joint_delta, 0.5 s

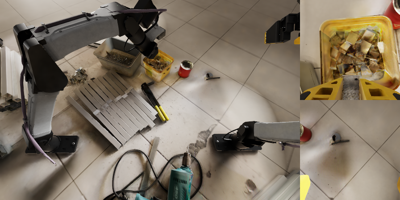R joints -13 76 99 -84 -5 -10, 267 -448 317, 49 -2 -87, -3 -100 1, 94. L joints -48 132 128 -53 0 0, 388 -28 161, 38 -40 -83, -74 -68 -1, 16. Camera -77 -4 552, 47 -2 -88, -1 -100 2

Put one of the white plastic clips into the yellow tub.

L494596579544505500495
